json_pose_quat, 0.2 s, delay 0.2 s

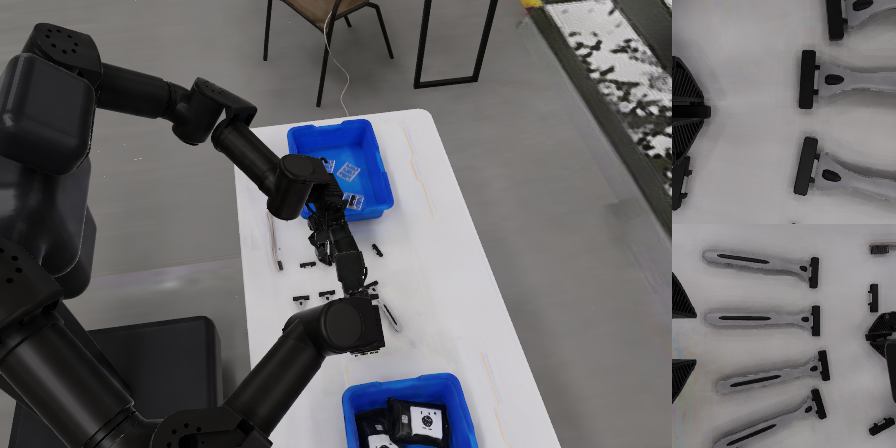R 479 -138 122, 0 38 -92, 100 1 1, 29. L 472 111 16, 0 0 -100, -98 -22 0, 12. Camera 377 -625 1163, 9 59 -81, 99 -16 0
{"right": {"position": [0.479, -0.138, 0.122], "rotation": [0.137, -0.689, -0.698, -0.140], "gripper": 0.029}, "left": {"position": [0.472, 0.111, 0.016], "rotation": [0.001, 0.780, -0.626, 0.000], "gripper": 0.012}}

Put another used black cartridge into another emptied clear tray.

{"right": {"position": [0.480, -0.138, 0.122], "rotation": [0.137, -0.690, -0.697, -0.139], "gripper": 0.030}, "left": {"position": [0.483, 0.139, 0.099], "rotation": [0.002, 0.798, -0.603, 0.010], "gripper": 0.000}}
